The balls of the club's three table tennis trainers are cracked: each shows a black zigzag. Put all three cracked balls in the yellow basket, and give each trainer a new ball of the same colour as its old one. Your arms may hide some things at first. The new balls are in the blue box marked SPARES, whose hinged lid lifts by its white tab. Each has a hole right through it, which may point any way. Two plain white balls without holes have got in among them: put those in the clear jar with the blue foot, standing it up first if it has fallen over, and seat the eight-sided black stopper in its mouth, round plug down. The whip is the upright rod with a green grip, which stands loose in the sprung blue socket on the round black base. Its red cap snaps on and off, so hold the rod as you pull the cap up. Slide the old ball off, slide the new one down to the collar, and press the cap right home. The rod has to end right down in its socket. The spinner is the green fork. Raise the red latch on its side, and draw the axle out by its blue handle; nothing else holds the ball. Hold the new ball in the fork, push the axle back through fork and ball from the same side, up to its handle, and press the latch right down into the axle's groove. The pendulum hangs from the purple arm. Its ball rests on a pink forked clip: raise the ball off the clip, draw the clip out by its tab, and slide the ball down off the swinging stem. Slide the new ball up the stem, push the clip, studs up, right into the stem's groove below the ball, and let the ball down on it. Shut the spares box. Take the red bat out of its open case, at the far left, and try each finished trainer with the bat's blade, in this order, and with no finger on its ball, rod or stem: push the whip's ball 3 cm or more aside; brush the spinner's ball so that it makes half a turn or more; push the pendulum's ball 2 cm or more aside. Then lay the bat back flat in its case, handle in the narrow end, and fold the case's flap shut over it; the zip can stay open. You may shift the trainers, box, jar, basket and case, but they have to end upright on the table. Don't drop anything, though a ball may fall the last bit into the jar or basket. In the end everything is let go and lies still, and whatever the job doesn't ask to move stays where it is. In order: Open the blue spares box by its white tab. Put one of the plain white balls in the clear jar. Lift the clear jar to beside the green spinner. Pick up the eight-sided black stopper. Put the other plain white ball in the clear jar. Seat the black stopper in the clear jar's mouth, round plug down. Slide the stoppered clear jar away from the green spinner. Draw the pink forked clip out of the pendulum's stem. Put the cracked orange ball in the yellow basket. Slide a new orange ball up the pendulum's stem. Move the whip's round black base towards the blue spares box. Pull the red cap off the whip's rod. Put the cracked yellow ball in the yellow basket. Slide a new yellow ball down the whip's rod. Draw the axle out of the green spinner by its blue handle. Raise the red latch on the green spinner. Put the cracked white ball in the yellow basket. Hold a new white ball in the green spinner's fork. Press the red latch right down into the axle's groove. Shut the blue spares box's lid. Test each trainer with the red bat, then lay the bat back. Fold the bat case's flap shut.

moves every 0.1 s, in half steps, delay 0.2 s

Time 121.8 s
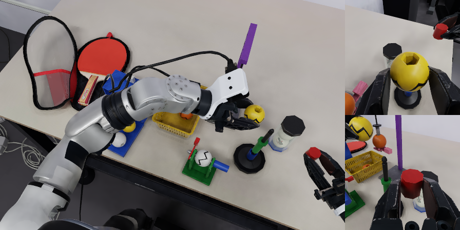C562 R569622300467517593594500533022e557614221 L540617319590543501505493400040e460607305

L442526555504484518500
L446540560509482520500
L453550565512480521500
L456556566514480520500
